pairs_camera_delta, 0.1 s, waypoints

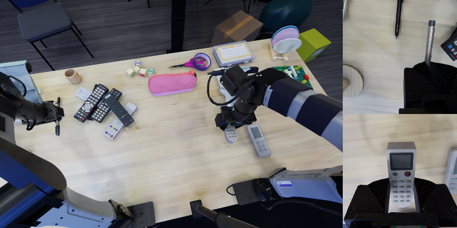R 220 47 614, 2 45 89, 99 -10 3, 39. L -438 13 609, -14 15 98, 96 -22 17, 10. Camera 661, 0 -41 -91

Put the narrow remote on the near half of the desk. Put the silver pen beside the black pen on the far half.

R: position x=-38 y=+68 z=-13 rotation rx=+0.3 ry=-3.0 rz=-3.5 grip=-39 | L: position x=-87 y=-20 z=+19 rotation rx=-0.7 ry=+2.7 rz=+2.2 grip=-10
